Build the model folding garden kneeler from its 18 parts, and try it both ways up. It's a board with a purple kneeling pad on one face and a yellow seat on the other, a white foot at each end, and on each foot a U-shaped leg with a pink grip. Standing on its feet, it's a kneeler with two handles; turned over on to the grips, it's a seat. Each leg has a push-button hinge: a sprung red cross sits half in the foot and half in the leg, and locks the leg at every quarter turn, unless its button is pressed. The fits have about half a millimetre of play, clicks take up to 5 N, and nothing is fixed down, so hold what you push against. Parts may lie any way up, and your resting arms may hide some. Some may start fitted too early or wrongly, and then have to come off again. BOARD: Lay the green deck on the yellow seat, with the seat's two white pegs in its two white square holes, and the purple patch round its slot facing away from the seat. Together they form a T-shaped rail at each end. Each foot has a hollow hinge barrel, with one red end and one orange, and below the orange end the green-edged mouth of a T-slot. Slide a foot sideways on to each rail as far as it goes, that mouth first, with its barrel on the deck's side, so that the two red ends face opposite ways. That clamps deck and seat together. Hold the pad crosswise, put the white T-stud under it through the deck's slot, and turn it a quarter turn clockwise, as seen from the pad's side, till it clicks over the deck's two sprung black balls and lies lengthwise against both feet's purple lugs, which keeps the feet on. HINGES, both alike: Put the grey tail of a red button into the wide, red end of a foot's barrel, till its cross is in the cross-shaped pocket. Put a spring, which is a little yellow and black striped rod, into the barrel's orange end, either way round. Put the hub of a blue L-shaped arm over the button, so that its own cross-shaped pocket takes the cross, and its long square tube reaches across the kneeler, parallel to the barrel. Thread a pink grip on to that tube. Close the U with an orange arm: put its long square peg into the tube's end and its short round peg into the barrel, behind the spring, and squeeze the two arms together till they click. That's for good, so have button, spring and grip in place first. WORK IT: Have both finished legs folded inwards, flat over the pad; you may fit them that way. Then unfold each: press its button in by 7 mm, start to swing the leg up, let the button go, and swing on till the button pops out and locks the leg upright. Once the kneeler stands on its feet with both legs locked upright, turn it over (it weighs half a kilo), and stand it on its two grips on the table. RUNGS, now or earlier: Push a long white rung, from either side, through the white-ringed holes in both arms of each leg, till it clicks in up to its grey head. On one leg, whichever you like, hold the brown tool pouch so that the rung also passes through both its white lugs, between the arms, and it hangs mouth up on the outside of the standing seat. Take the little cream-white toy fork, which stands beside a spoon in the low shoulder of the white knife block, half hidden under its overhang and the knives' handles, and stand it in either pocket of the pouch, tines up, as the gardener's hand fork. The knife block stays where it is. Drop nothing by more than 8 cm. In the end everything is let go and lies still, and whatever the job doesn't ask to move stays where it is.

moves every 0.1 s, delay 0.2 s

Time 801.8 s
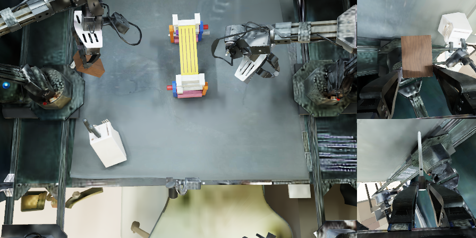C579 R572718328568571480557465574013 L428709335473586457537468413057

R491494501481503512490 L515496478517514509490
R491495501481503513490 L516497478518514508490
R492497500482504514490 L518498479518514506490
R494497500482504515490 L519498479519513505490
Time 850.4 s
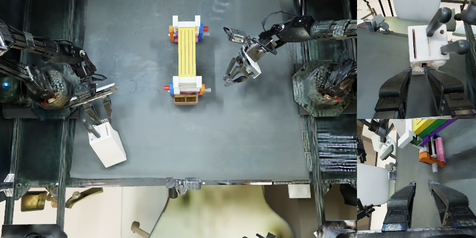C579 R533731324429549450499570571022 L438742294530540413405500467022

L501492506
L501492507
L502494506
L502493506
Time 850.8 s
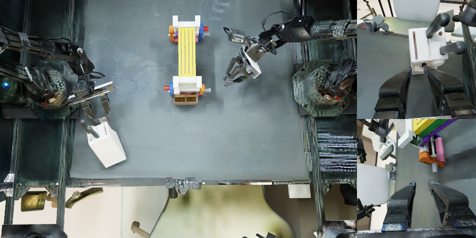C579 R533731324429549450499570571022 L437740295530540413405499467022

L503492506
L503492507
L503491508
L502491508
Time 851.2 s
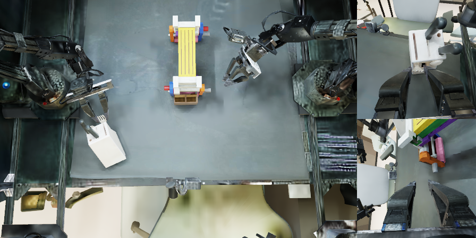C579 R533731324429549450499570571022 L436738296529539413405499468022

L503493507
L503493506
L503493507
L504492508
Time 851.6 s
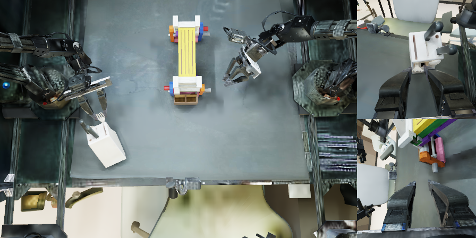C579 R533731324429549450499570571022 L435736297529539413405499468022

L503491508
L503491508
L504493507
L504493507
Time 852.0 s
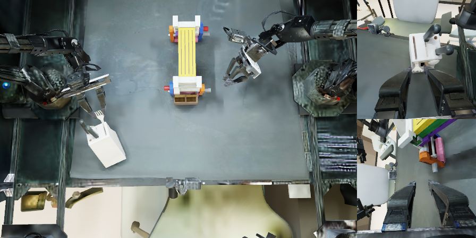C579 R533731324429549450499570571022 L435734299529539413405499468022

L503492508
L503491509
L503491509
L503491509
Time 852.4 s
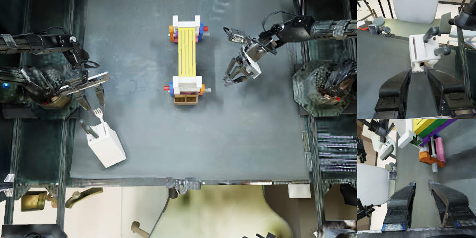C579 R533731324429549450499570571022 L434732300529539413405499468022

L503493507
L503493507
L504492508
L503491509
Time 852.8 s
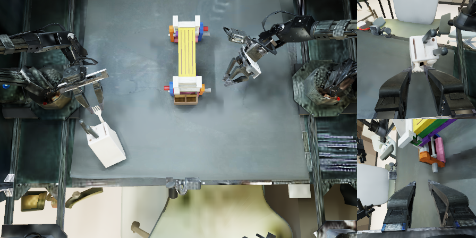C579 R533731324429549450499570571022 L434730302529539413405499468022

L503491509
L503491509
L504493507
L504492508
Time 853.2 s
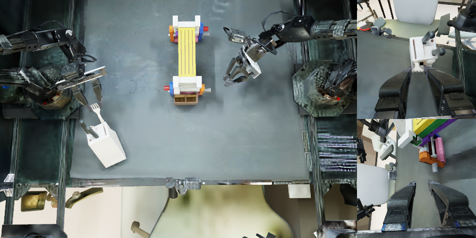C579 R533731324429549450499570571022 L433728303529539413405499468022

L503492508
L503493508
L504495506
L504496505
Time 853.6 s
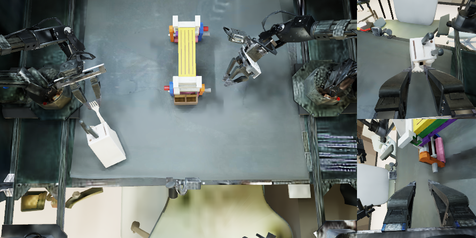C579 R533731324429549450499570571022 L433726304529539413405499468022

L504497504
L504497504
L505497504
L504498503
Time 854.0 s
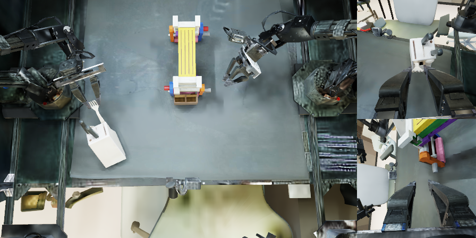C579 R533731324429549450499570571022 L433726305529540413405499468022

L502499502
hold
hold
hold
